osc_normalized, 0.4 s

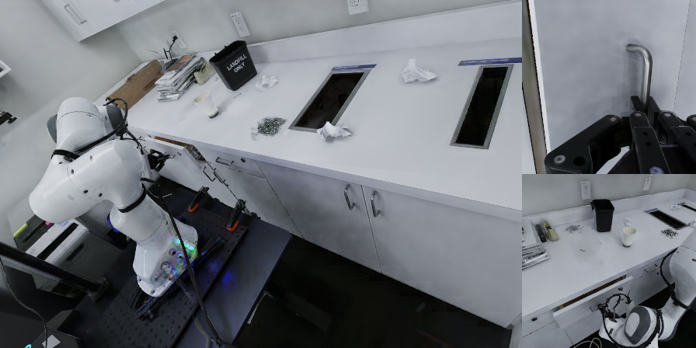R 371 631 -131, 86 -6 -50, -50 3 -86, 9. Camera -34 -662 540, 42 62 -66, 50 -77 -40

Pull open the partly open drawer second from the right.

[-0.387, 0.026, -0.006, 0.005, 0.005, -0.001, 0.99]
